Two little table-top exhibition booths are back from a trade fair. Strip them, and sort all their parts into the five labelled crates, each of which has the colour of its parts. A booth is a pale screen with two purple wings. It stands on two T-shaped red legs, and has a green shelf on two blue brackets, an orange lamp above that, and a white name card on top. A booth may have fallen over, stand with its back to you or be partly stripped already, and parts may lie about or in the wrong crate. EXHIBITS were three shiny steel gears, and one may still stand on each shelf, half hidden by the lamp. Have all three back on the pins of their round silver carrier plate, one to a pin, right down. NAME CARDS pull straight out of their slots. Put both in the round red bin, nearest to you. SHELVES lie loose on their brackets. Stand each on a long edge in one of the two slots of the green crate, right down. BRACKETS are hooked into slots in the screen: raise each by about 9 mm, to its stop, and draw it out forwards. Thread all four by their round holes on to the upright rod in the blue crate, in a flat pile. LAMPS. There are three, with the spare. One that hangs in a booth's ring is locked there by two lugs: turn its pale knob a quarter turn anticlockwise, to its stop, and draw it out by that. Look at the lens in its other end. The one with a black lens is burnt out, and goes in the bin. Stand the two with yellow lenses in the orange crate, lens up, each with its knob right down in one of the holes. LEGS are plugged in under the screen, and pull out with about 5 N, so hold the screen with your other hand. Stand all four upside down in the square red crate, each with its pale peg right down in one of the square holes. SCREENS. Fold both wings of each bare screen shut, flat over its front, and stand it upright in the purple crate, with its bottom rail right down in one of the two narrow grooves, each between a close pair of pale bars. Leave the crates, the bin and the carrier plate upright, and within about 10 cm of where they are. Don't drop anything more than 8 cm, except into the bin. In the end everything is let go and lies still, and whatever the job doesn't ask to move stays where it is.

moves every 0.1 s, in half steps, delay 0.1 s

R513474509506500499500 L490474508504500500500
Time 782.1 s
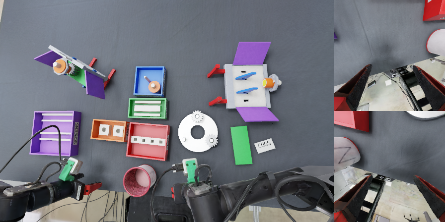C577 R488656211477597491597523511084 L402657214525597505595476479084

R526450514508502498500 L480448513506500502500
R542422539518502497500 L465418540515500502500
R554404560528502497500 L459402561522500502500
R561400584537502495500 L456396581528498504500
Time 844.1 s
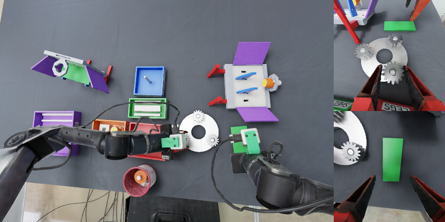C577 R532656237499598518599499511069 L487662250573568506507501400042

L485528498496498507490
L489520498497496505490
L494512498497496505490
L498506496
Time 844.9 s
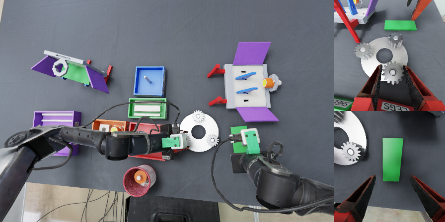C577 R532656237499598518599499511069 L487662250572569506509500400042

L498514499
L497518498
L498520496
L498522499
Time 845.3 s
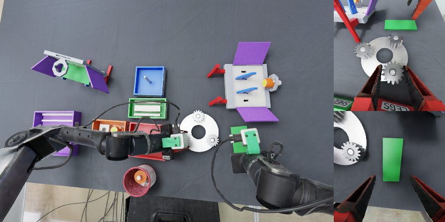C577 R532656237499598518599499511069 L487662250572570506508500400042

L497526498
L496528495
L493532496
L492532495
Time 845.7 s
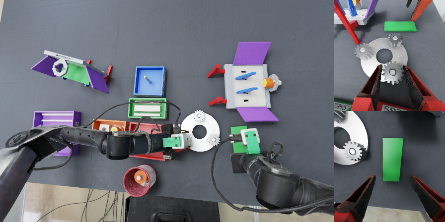C577 R532656237499598518599499511069 L488662250573568506507501400042

L490530496497496505490
L489530495497496505490
L489530495497496505490
L489530495496496507490
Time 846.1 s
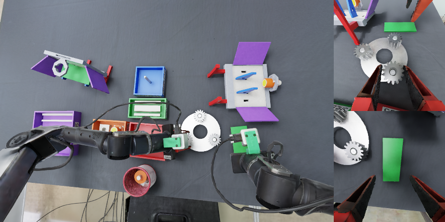C577 R532656237499598518599499511069 L488662250574567506507501400042

L487530494496498507490
L488528497496498507490
L488528497496496507490
L488528497496496507490
L489520498497496505490
L492512497497494505490
L492510497498496506490
L495504497498496506490
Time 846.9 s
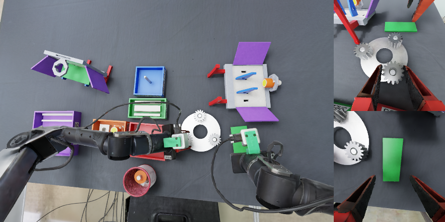C577 R532656237499598518599499511069 L488662250573568507509500400042

L496498500498496506490
L494508501
L496516500
L496516500
